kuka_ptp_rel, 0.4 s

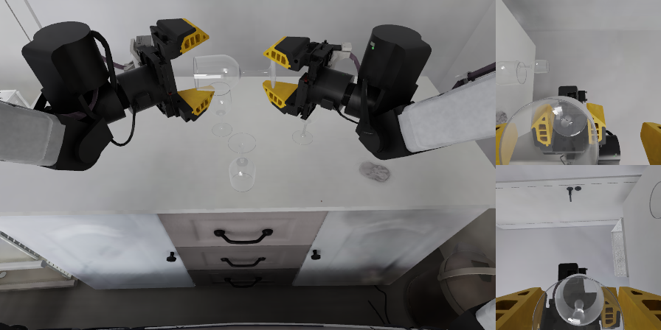R joints 16 99 44 53 -40 88, 404 -53 249, 56 83 -2, -2 -1 -100, 52. L joints -16 93 40 53 38 -91, 389 57 265, 58 -81 0, 0 0 100, 87. Camera -13 -2 505, 63 -2 -77, -2 -100 1

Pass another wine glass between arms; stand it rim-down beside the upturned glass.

R: PTP_REL {A1 -6.74, A2 -5.91, A3 3.57, A4 -12.77, A5 -9.16, A6 -19.19}
R: GRIP(46.0)
L: PTP_REL {A1 11.78, A2 -6.59, A3 -1.30, A4 -7.51, A5 11.46, A6 11.31}
L: GRIP(81.2)
